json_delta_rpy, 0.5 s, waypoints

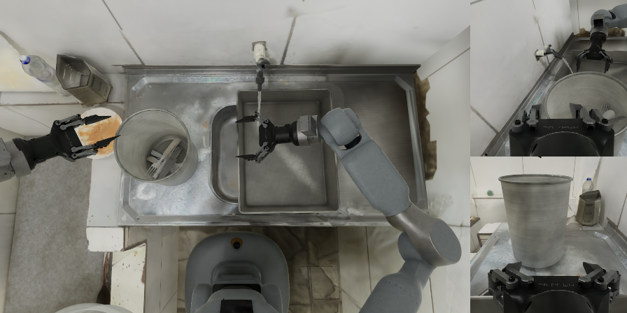R 510 4 579, 0 92 -39, 100 0 0, 102. L 499 295 751, 46 -70 -54, -88 -43 -20, 49. Camera 307 0 1423, 18 0 -98, 0 -100 0

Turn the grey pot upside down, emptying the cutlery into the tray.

{"right": {"position": {"x": -4.8, "y": 38.7, "z": -7.6}, "rotation": {"roll": 0.0, "pitch": 0.0, "yaw": 5.9}}, "left": {"position": {"x": -56.9, "y": 35.9, "z": -14.1}, "rotation": {"roll": -5.7, "pitch": -2.7, "yaw": 1.0}, "grip": 1.00}}
